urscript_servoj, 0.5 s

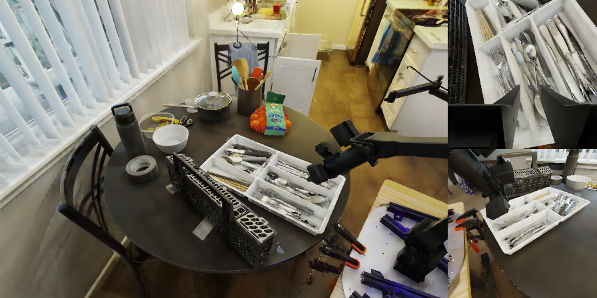R joints -18 81 49 -28 -19 6, 333 -50 116, 54 16 -82, -23 -91 -33, 25. Camera 191 550 721, 51 -56 -65, -75 -66 -2
servoj([-0.3162, 1.4186, 0.8499, -0.4860, -0.3283, 0.1107])
rq_move(180)

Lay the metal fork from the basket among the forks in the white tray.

servoj([-0.2610, 1.4774, 0.9433, -0.4941, -0.2951, 0.2710])
rq_move(177)
